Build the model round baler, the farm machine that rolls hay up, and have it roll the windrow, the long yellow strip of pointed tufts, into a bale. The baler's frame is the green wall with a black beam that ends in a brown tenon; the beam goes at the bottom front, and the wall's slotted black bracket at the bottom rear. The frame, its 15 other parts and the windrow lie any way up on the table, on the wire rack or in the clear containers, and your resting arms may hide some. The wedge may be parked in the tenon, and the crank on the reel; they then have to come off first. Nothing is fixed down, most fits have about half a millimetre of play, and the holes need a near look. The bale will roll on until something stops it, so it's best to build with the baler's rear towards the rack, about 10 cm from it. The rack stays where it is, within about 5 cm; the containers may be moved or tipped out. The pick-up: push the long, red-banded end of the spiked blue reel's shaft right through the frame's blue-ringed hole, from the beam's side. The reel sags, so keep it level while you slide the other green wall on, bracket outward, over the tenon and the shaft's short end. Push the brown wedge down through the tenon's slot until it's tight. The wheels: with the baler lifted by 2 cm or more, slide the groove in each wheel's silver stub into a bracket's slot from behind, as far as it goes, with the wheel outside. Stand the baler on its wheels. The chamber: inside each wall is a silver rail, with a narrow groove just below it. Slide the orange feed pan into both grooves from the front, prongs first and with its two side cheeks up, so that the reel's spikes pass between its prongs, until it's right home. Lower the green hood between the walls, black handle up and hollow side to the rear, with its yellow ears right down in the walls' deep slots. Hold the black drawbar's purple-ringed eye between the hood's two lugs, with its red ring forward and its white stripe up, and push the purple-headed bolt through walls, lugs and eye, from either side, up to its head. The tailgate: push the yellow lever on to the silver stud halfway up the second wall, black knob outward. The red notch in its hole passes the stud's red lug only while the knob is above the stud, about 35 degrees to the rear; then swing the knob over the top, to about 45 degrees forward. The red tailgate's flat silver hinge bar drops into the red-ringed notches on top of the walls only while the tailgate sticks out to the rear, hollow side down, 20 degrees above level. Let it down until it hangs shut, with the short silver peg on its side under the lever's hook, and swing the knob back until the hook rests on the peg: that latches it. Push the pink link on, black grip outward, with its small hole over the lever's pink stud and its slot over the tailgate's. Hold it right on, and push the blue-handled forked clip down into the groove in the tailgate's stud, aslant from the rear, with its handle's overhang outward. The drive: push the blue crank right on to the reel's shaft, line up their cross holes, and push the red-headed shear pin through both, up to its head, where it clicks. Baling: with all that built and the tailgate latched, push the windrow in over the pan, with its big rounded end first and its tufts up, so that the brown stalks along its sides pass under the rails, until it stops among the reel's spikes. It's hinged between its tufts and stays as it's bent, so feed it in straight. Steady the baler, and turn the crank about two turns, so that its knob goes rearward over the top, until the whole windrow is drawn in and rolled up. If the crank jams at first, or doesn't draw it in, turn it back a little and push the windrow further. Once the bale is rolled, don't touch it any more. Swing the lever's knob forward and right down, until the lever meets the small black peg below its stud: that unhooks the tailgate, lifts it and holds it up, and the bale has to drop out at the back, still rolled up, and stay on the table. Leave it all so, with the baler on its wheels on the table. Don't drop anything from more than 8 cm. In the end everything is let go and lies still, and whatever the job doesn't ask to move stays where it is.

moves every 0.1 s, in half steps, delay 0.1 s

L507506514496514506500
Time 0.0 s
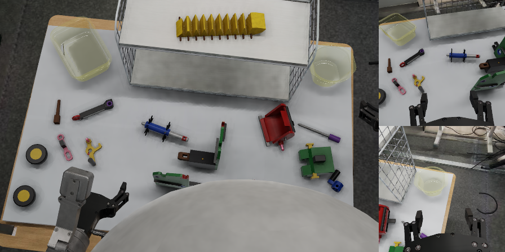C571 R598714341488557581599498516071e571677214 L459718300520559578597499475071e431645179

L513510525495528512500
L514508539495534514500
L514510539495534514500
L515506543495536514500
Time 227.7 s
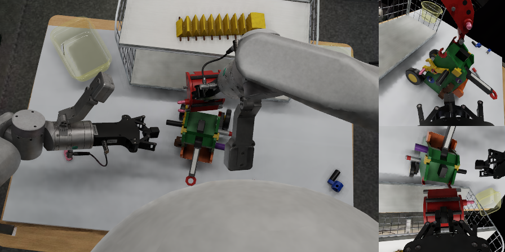C571 R511702339480596521402483486011e593621288 L484731329590540517534459416000e403653263

R488508509489528487490
R490508509491526486490
R492506506493518490490e459474518
R492508502494514494490e465468516
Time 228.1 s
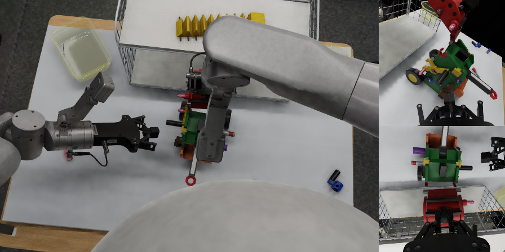C571 R509704340494598516400493506011e583621293 L484731329590540517534459416000e403653263

R503504510497516490490
R500508506495518490490
R496510500496514492490
R498506500498506496490e478478507
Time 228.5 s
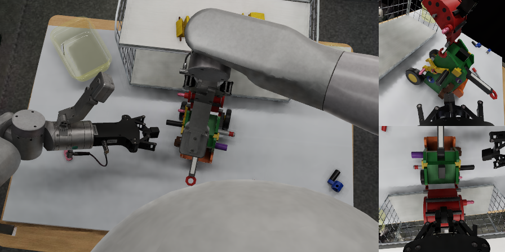C571 R509706341501599513402499518011e577618295 L484731329590540517534459416000e403653263

Re490476507
R502494508
R500498504
hold
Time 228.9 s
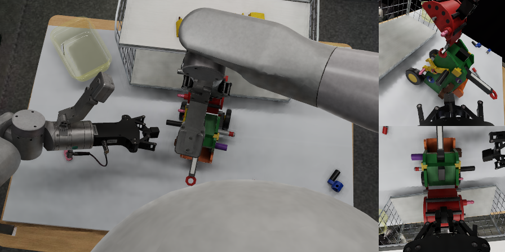C571 R509706341502599512402500519011e575616296 L484731329590540517534459416000e403653263

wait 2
R500504498
R500508498500500502490
R500510498
R502512498e496480502
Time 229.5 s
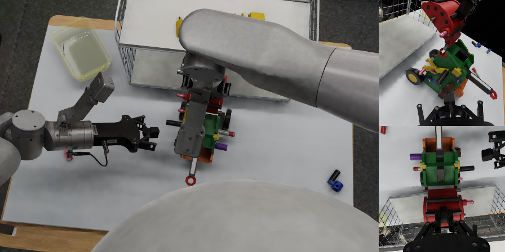C571 R509707341502599512402499519011e574616296 L484731329590540517534459416000e403653263

R502512500e492476504
R502506504
R500504500
R502502500
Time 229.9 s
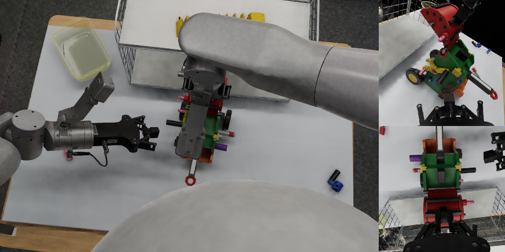C571 R509709341502599512402499519011e573614296 L484731329590540517534459416000e403653263

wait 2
R500506500
R500510502
R500512502
R500512500
R500508500e496492502
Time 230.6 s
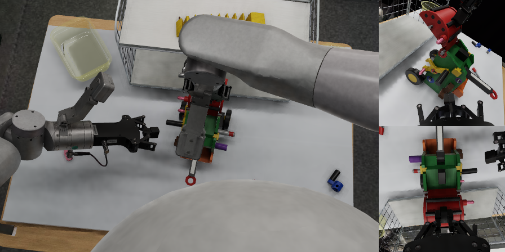C571 R509711341502599512402499519011e573614296 L484731329590540517534459416000e403653263

Re496490502
hold
hold
hold
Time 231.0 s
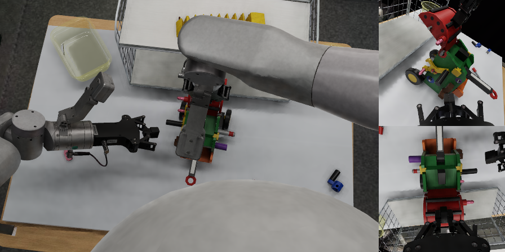C571 R509711341501599512402499519011e572613297 L484731329590540517534459416000e403653263

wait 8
R503504512502500500508
R505506524
R508512530504500498500
R506514528
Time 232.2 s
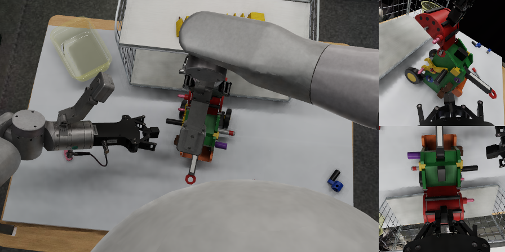C571 R510712344502599514402499519012e571614297 L484731329590540517534459416000e403653263

R505518526502500500500
R505522526504500500500
R505524522
R503526518502498498500
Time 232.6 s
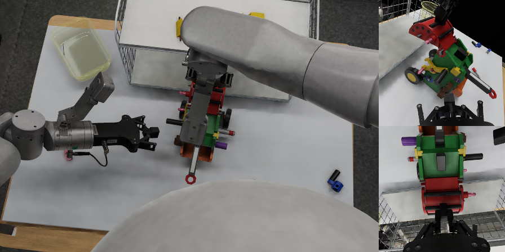C571 R511715350502599517402499520012e569616297 L484731329590540517534459416000e403653263

R503530516
R503532512502500500500
R502520504
R500520502502500500500
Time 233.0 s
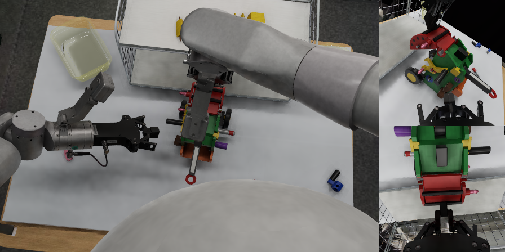C571 R512719354503598518402499519012e566619296 L484731329590540517534459416000e403653263

R500522504
R500524502e498528494
R500514500e502524494
R500514496500500500500
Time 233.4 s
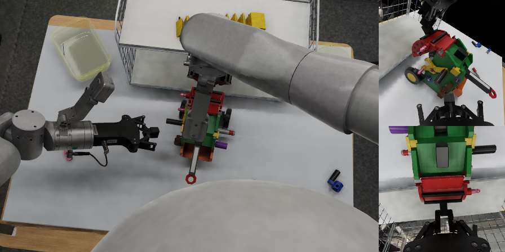C571 R512723355503598520402499519012e565622296 L484731329590540517534459416000e403653263

R502516496
R500518498
R502520498500500500500
R500514498
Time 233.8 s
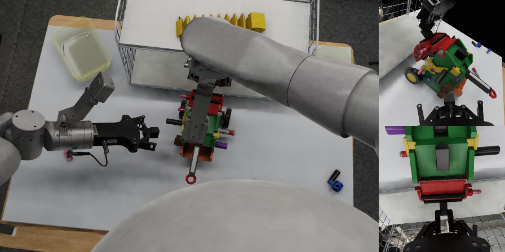C571 R512725355503598520402499519012e565624295 L484731329590540517534459416000e403653263

R500508498
R500504498e504514496
Re504512496
R502504496
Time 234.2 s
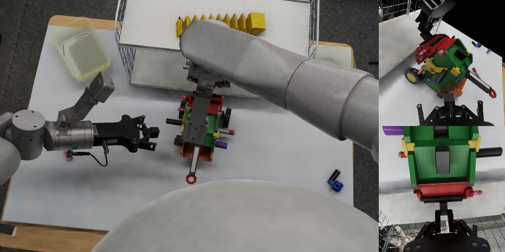C571 R512726356503598521402499518011e564625295 L484731329590540517534459416000e403653263

R502502498
hold
R500502498500500500514
R500502498500500500508
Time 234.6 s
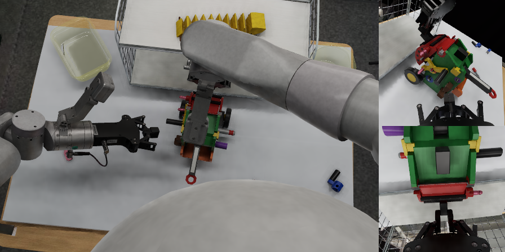C571 R512726355503598521402499519013e565626295 L484731329590540517534459416000e403653263

hold
hold
hold
hold
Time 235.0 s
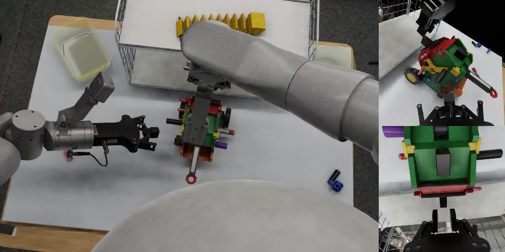C571 R512727355503598521402499519020e565626295 L484731329590540517534459416000e403653263

R500492498
R500486498
R500474498
R500468496
R498478500
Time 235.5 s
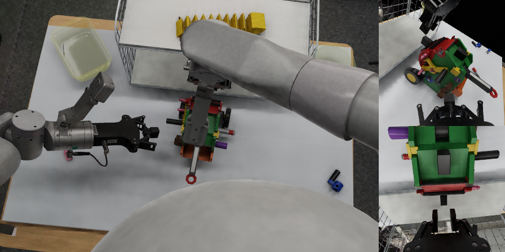C571 R512724354503598520402499519020e566625295 L484731329590540517534459416000e403653263

R500492502
R500498502
hold
L510504503
L520508507
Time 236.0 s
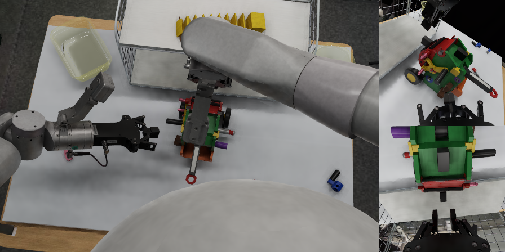C571 R512722354503598521402499519020e567623295 L484731329590540517534459416000e403653263

L527510512
L525508517
L517500519
L507492520
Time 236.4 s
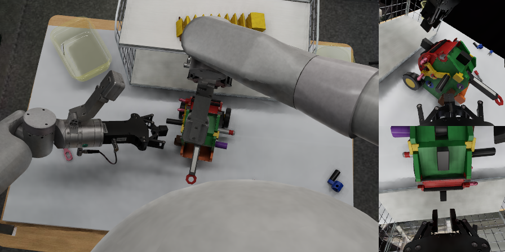C571 R512722354503598521402499519020e567623295 L489733331590540516534458416000e406655265

L503488520
L503486520
L505488520
L503490522
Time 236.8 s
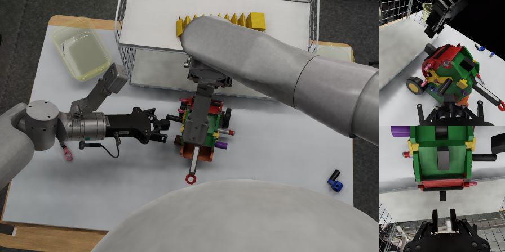C571 R512722354503598521402499519020e567623295 L490731334590541516534458416000e407655266

L503494518
L503494516
L496496504
L492494492
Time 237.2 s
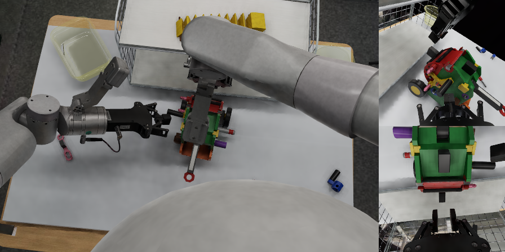C571 R512722354503598521402499519020e567623295 L490730336590541516534458416000e408655268

L485492491
L486492495
L488492501
L490492499
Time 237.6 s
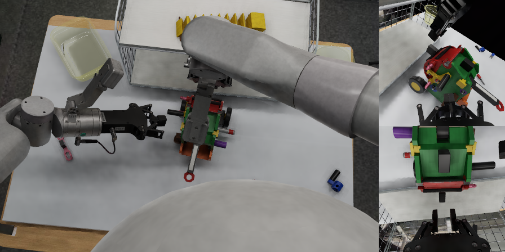C571 R512722354503598521402499519020e567623295 L488729335590541516534458416000e406654266

L490492499
L488492499
L490492499
L494494500
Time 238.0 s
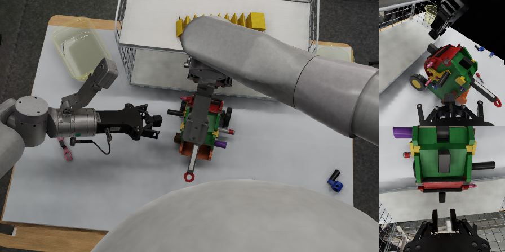C571 R512722354503598521402499519020e567623295 L485728335590541516534458416000e405653266

L500496500
L502496502
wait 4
R494492472494502500500
R487484445488502501500
R486478439486500503506
